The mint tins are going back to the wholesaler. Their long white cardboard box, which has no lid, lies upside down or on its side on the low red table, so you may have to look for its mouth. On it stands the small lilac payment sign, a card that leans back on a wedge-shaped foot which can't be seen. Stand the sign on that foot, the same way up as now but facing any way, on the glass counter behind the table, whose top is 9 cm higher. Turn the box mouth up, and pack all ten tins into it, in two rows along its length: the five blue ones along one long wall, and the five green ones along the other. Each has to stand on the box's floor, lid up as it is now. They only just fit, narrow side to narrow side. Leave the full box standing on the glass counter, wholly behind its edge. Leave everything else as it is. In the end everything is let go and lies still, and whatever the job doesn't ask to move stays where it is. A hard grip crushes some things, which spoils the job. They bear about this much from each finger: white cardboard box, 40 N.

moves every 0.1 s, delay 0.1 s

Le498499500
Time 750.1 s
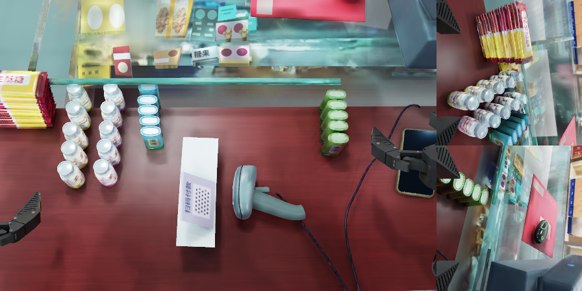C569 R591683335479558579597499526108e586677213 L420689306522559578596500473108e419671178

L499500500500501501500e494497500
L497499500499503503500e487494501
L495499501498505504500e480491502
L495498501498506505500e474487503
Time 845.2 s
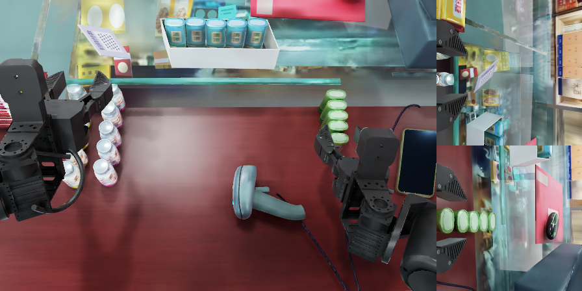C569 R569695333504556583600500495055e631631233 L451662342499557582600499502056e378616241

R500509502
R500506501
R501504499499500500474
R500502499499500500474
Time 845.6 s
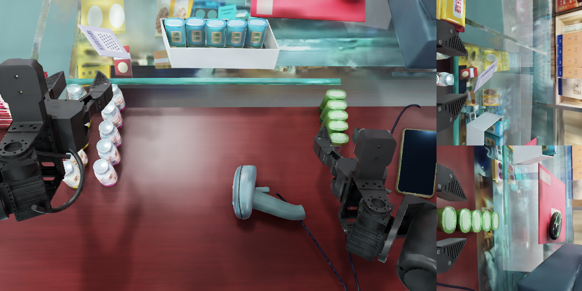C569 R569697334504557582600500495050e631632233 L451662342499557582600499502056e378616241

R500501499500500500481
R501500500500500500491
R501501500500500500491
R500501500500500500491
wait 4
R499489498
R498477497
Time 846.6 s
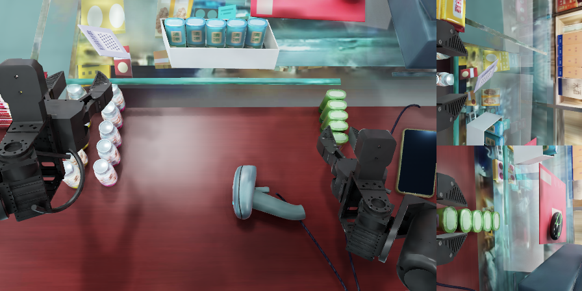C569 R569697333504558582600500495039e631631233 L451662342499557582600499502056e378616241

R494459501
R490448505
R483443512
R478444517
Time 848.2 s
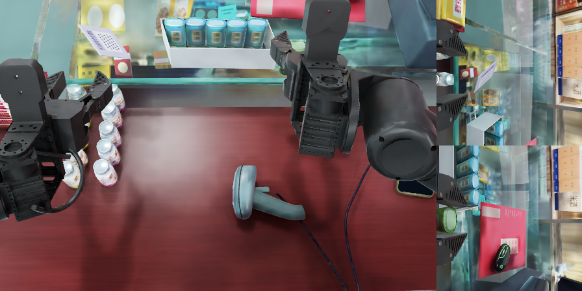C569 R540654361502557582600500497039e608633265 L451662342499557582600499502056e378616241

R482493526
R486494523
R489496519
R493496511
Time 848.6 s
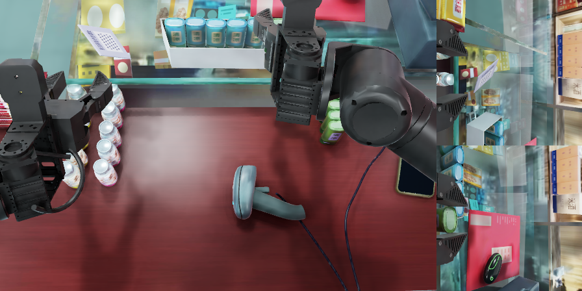C569 R534653370502557582600500497039e601632271 L451662342499557582600499502056e378616241

R494497509
R495498510
R495498509
R495498508
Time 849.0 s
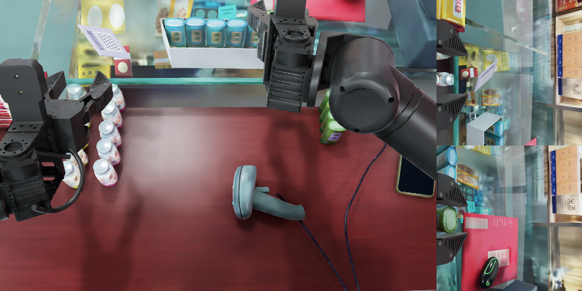C569 R532654373502557582600500497039e598631273 L451662342499557582600499502056e378616241

R495497507
R496497507
R496497508
R496498507
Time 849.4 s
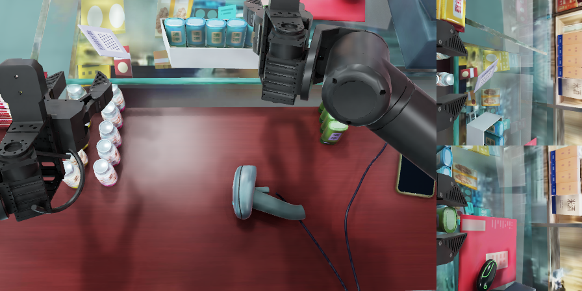C569 R531654376502557582600500497039e596631274 L451662342499557582600499502056e378616241

R498497503
R499497501
R499497501
R499497501
R499496501
R499496501
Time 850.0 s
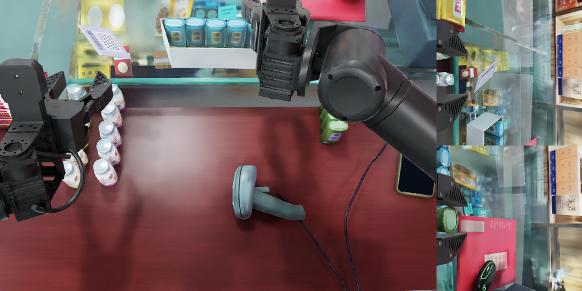C569 R530654377502557582600500497039e595630275 L451662342499557582600499502056e378616241

R500498500
hold
hold
R499505499
R498511499
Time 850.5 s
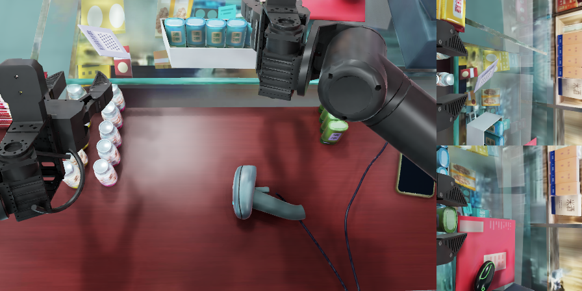C569 R530653377502557582600501497039e595631275 L451662342499557582600499502056e378616241

R499520498
R499526498
R500529498
R501528499
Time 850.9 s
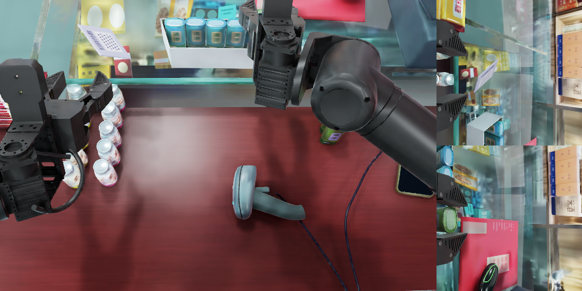C569 R529661377501556583600501498039e595634274 L451662342499557582600499502056e378616241

R501520499
R502516498
R502515498
R502515498
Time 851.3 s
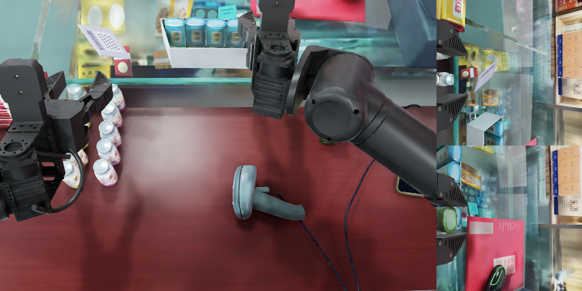C569 R530668377501556583600501498039e595636272 L451662342499557582600499502056e378616241

R503512498
R503509498
R503509497
R503509497
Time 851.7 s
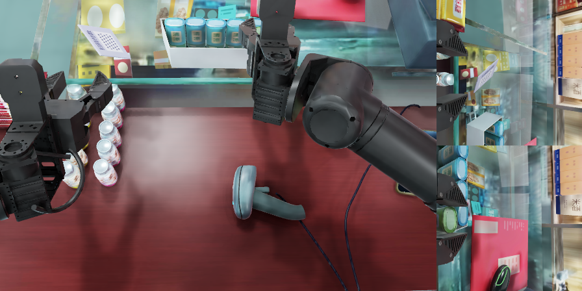C569 R531671376502557582600501498039e595638271 L451662342499557582600499502056e378616241

R503509497
R503508496
R502506497
R501503498
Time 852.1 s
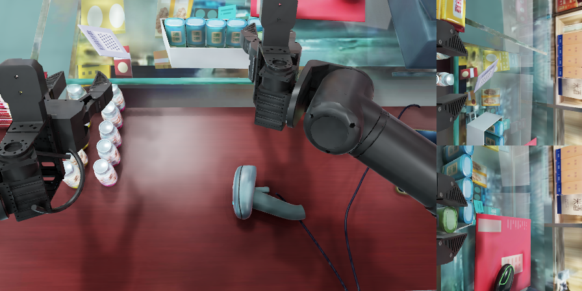C569 R531673375502557582600501498039e596639270 L451662342499557582600499502056e378616241

hold
hold
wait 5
R500500500500499500518
R500500500500499500518
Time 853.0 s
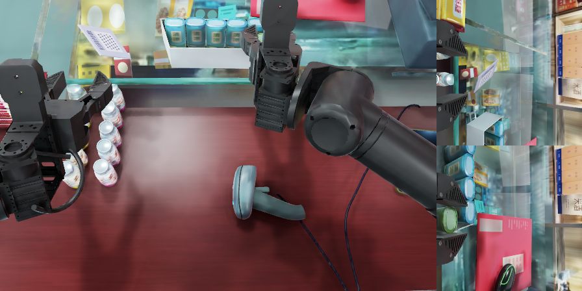C569 R531674375501557582600501498041e596639270 L451662342499557582600499502056e378616241

R500500500500500500514
R499500500500500500505
hold
hold
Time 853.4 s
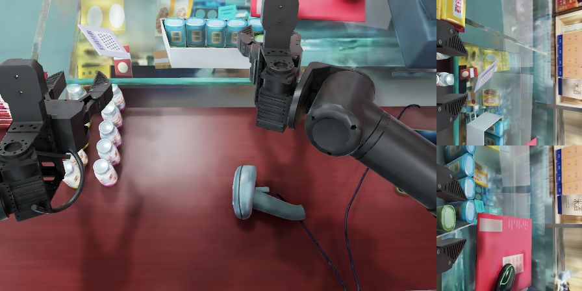C569 R532674375501557582600501498055e598639269 L451662342499557582600499502056e378616241

hold
R503493493
R507486485
R514484479
R519486476
R522492475
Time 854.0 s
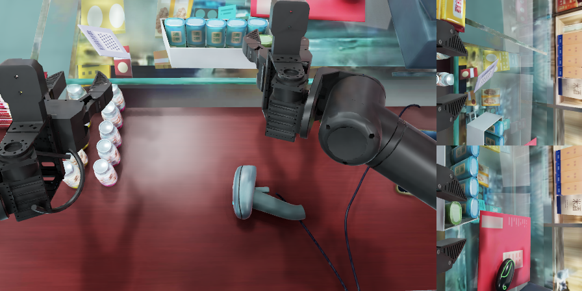C569 R536668367501557582600500498055e604638266 L451662342499557582600499502056e378616241

R523495475500501500500
R524499475
R524500476500502500500
R526503476
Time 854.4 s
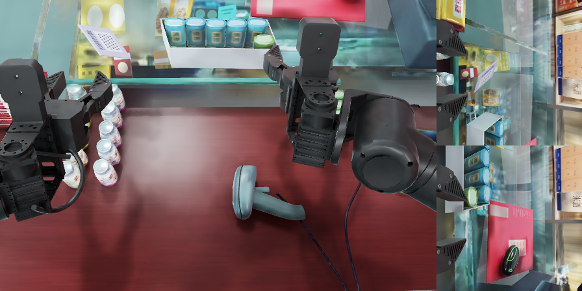C569 R545667357503557582600500497055e614636258 L451662342499557582600499502056e378616241

R525505476
R526508477500502500500
R525509478e520497474
R524513478
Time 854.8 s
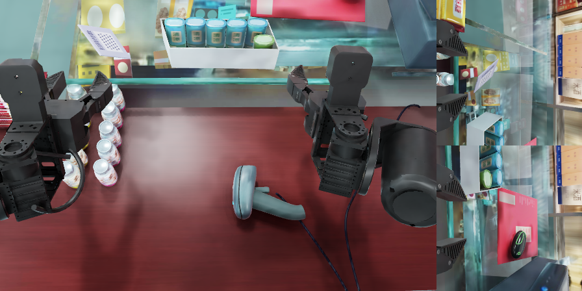C569 R555670348504556582600500495055e622633249 L451662342499557582600499502056e378616241

R525515479499502500500
R524519480
R522521482
R514515489
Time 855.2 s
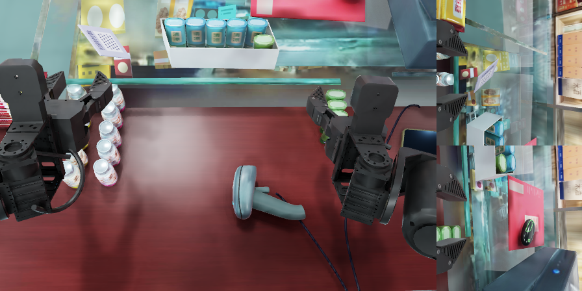C569 R564676341505556582600501493055e628631240 L451662342499557582600499502056e378616241

R510517492
R508517494
R511521491
R508513495
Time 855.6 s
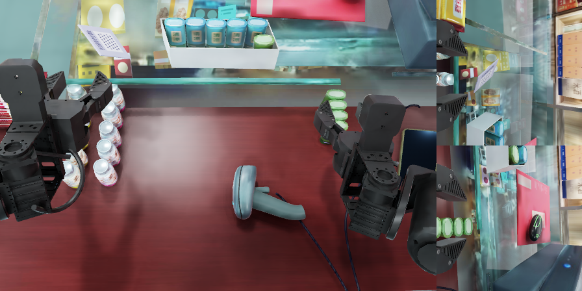C569 R567682338505557582600501494055e631630236 L451662342499557582600499502056e378616241

R505512498
R503511500
R503513498
R502510499
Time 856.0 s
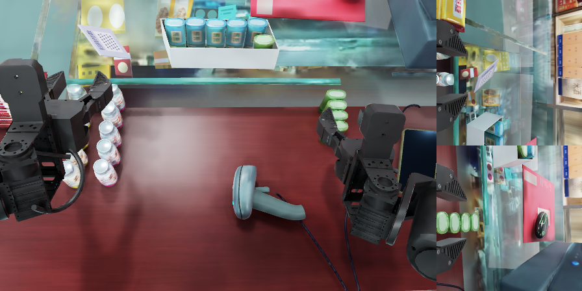C569 R569686338505557582600500493055e631630234 L451662342499557582600499502056e378616241

R502509499
R502508500
R502509499
R502508499
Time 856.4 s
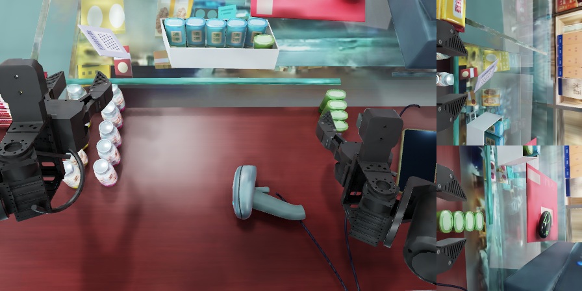C569 R569689338505557582600500493055e631631234 L451662342499557582600499502056e378616241

R502505499
R501502500
hold
hold
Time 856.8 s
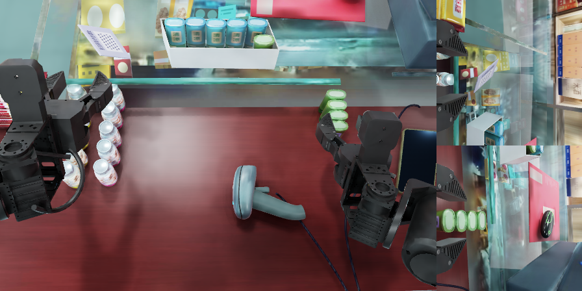C569 R569690337505557582600501493055e630632234 L451662342499557582600499502056e378616241

R501506503
R502511504
R501512504
R501508502
R501506502500499500500
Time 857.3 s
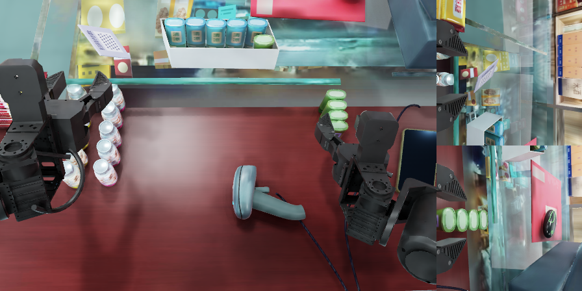C569 R570694339505557582600500493055e630633234 L451662342499557582600499502056e378616241

R501507502
R502508502
R501508502
R501508502
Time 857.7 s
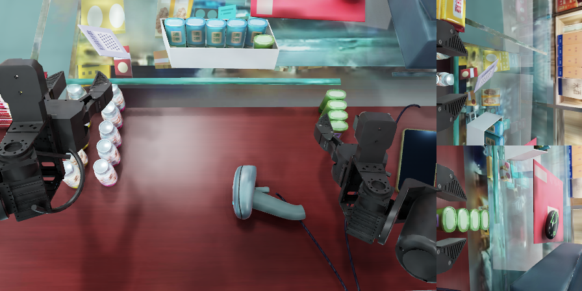C569 R570696340505557582600500494055e629634235 L451662342499557582600499502056e378616241

R500505501500499500500
R500502500500499500475
R501501500500500500475
R501501500500500500481
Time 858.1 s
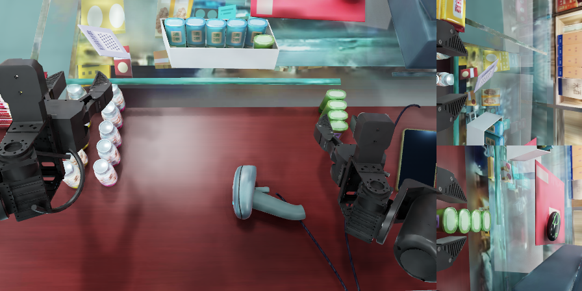C569 R570697340504557582600501495039e629635235 L451662342499557582600499502056e378616241

R501501500500500500491
R501501500500500500491
R501501500500500499491
hold
hold
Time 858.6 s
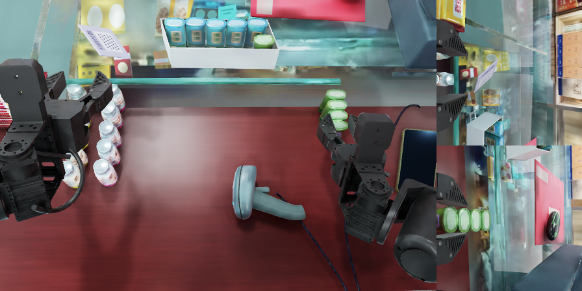C569 R570697341504556582600500495039e629635235 L451662342499557582600499502056e378616241

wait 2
R499488498
R497476497
R490457500
R486444504
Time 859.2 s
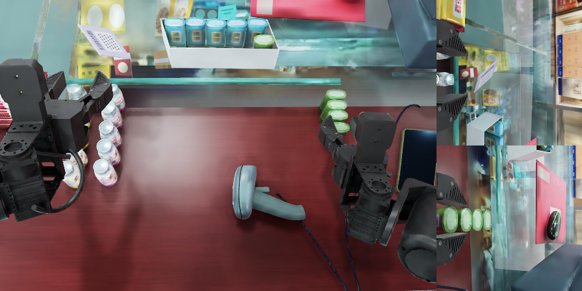C569 R569692338505559581600499494039e629633236 L451662342499557582600499502056e378616241

R477440510503499501490
R471442514503499501490
R466448518503498502490
R466455520503498502490
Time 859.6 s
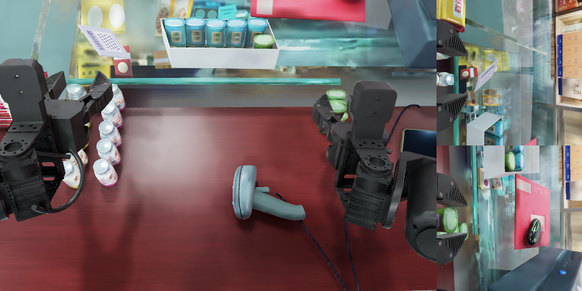C569 R559672342504559581600499496039e626632243 L451663342499557582600499502056e378616241

R470465520e477513529
R472470519e476512528
R473474519
R473476520502499501490
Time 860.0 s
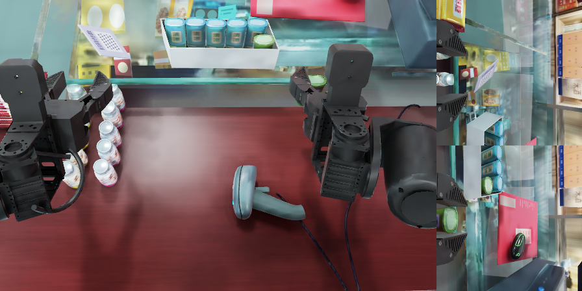C569 R548662348503558581600500496039e617635254 L451663342499557582600499502056e378616241

R472479521
R472482521
R472484523
R472485524501499500490
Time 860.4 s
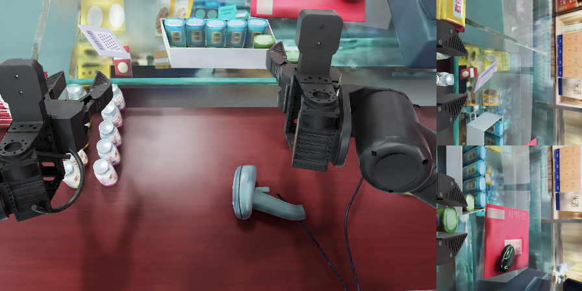C569 R538656357502557582600500497039e607636264 L451663342499557582600499502056e378616241

R473487524
R474488525501499501490
R478492524
R482494522
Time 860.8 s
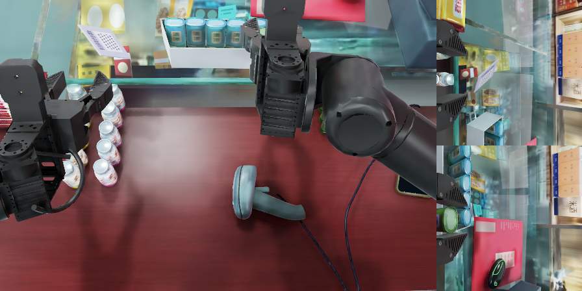C569 R528654366501558582600500498039e597635272 L451663342499557582600499502056e378616241

R485495518
R491495510
R493496508
R493497510
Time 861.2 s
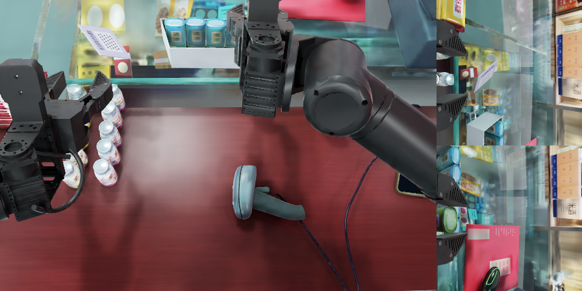C569 R524654371501558582600500498039e591634275 L451663342499557582600499502056e378616241

R493497510
R495496508
R495496507
R494496507
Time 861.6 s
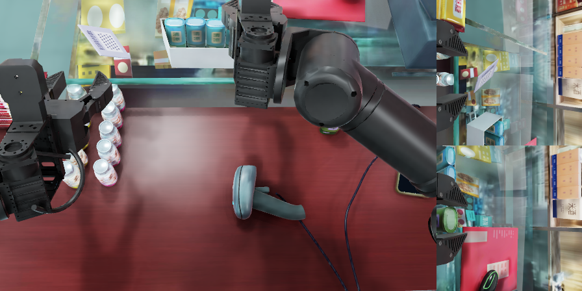C569 R522654374501558582600500498039e588633277 L451663342499557582600499502056e378616241

R495496507
R495496507
R497496504
R498496502e502495501
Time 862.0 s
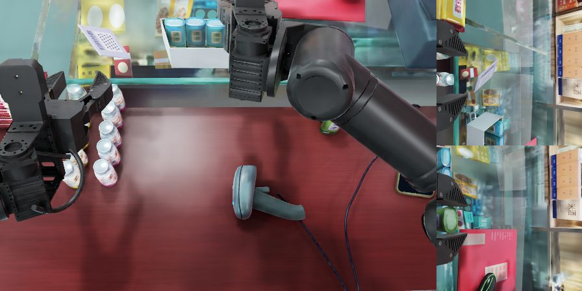C569 R520654377501558582600500498039e587632278 L451663342499557582600499502056e378616241

R499496501e503495501
R500495501
R500496501
R500496501
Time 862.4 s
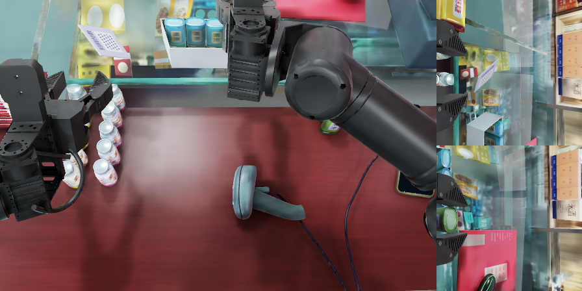C569 R520654377501557582600500498039e587631278 L451663342499557582600499502056e378616241

R500496501
R500497501
R500498500
hold
hold
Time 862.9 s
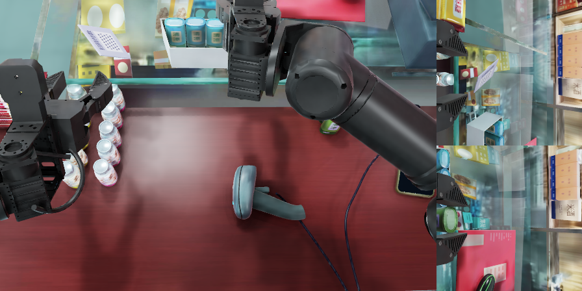C569 R520653377501557582600500498039e587631278 L451663342499557582600499502056e378616241

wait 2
R499507501
R499514501
R499525499
R499531498
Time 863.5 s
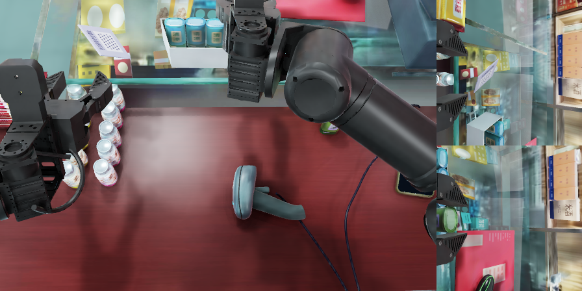C569 R520656377501556583600501498039e587633277 L451663342499557582600499502056e378616241

R500523498
R501519498
R501517499
R501520498
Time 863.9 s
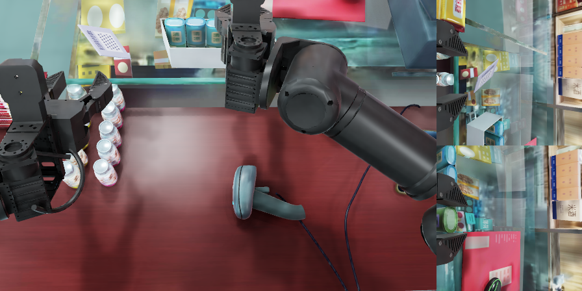C569 R519664377501556583600501498039e587636276 L451663342499557582600499502056e378616241

R501514498
R502511498
R503510498
R503512496
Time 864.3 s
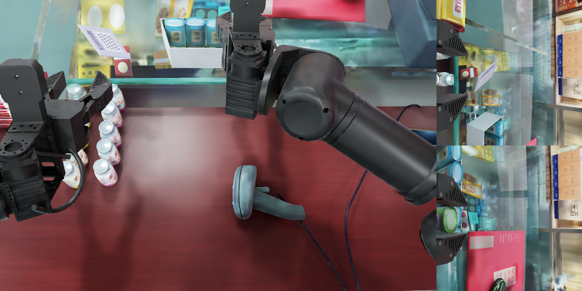C569 R520667377501556583600501498039e587637275 L451663342499557582600499502056e378616241

R501511496
R501510496
R502510496
R501508497
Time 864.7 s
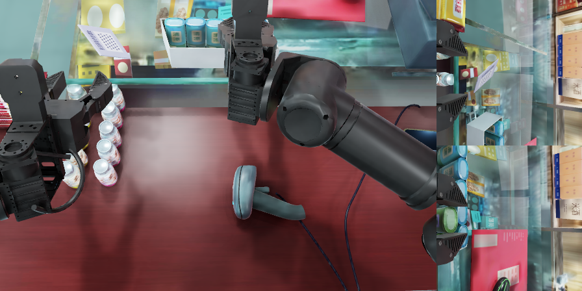C569 R521670376501556583600501498039e588638274 L451663342499557582600499502056e378616241

R500505498
R500503498
R500503498
R500503499
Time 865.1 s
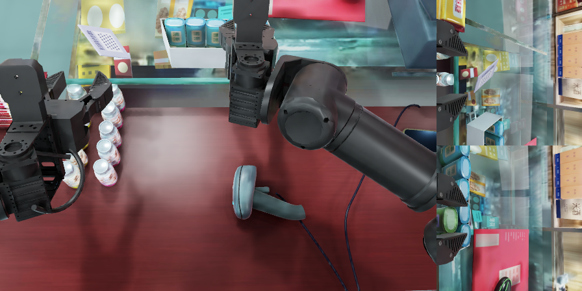C569 R521671376501557582600501498039e589639274 L451663342499557582600499502056e378616241

R500503499
R500502499
R500502499
hold
hold
